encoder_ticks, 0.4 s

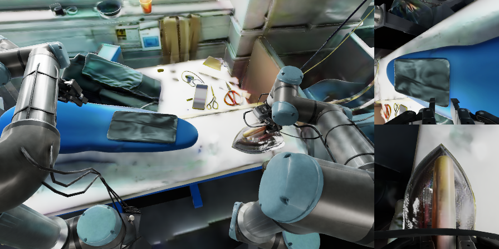R joints 77 -94 122 -117 -90 49, 431 -273 140, -2 0 -100, 89 46 -2, 30. L joints 112 -87 97 -84 -122 26, 417 462 286, -1 -58 -82, 0 82 -58, 26. Camera -126 40 972, 56 2 -83, 5 -100 1
2919,979,3434,718,1020,2611,30,3321,1054,3146,1090,656,2349,26

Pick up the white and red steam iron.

2994,929,3299,898,1022,2759,0,3321,1054,3146,1090,656,2349,26
